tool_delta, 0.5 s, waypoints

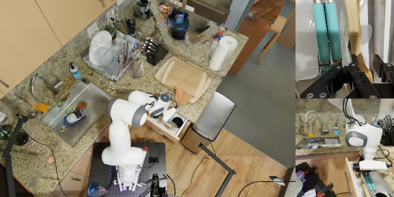R 81 1506 588, -10 99 -1, -68 -7 -73, 33. Camera 1617, 0 89 45, 100 0 0

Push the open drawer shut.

R507518463481464563467
